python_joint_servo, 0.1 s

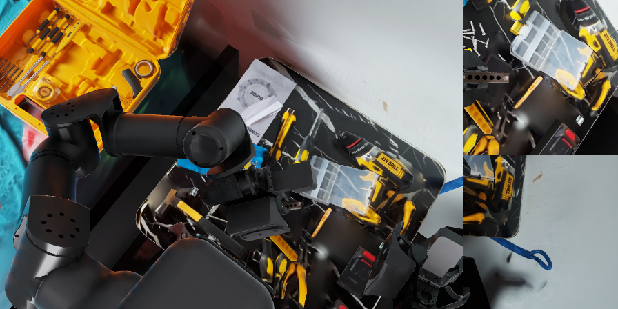R joints 5 -16 -8 -140 -40 79 -17, 463 -230 170, 81 12 -57, 14 -99 -1, 105. L joints -41 39 -57 -118 108 70 57, 360 35 102, 32 -34 -88, -73 -69 1, 12. Camera 43 -71 1364, 26 19 -95, 59 -81 0
right.servo_j([0.094, -0.286, -0.131, -2.444, -0.703, 1.379, -0.303])
right.gripper.move(0.105)
left.servo_j([-0.724, 0.676, -0.987, -2.057, 1.890, 1.215, 0.988])
left.gripper.move(0.012)

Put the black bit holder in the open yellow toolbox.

left.servo_j([-0.708, 0.789, -0.952, -2.117, 1.869, 1.204, 0.916])
left.gripper.move(0.000)
